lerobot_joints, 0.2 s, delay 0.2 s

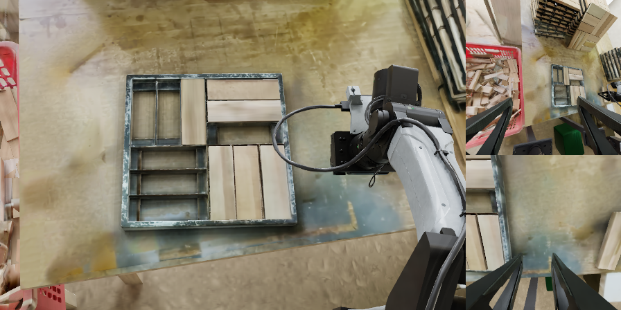R joints -10 89 60 -49 -4 -10, 306 -269 90, 22 4 -98, 1 -100 -3, 44. L joints 34 76 98 -83 33 15, 273 302 345, 64 -23 -73, 5 -94 34, 98. Camera -2 4 852, 38 -9 -92, -3 -100 8
{"right_j1.pos": -9.6, "right_j2.pos": 88.7, "right_j3.pos": 59.8, "right_j4.pos": -49.0, "right_j5.pos": -4.2, "right_j6.pos": -9.6, "right_grip.pos": 45, "left_j1.pos": 34.1, "left_j2.pos": 76.4, "left_j3.pos": 98.4, "left_j4.pos": -82.9, "left_j5.pos": 33.3, "left_j6.pos": 15.1, "left_grip.pos": 100}

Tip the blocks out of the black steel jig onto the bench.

{"right_j1.pos": 2.8, "right_j2.pos": 85.6, "right_j3.pos": 57.5, "right_j4.pos": -41.6, "right_j5.pos": 0.4, "right_j6.pos": 3.6, "right_grip.pos": 44, "left_j1.pos": 38.4, "left_j2.pos": 77.7, "left_j3.pos": 97.6, "left_j4.pos": -82.6, "left_j5.pos": 42.2, "left_j6.pos": 16.0, "left_grip.pos": 100}
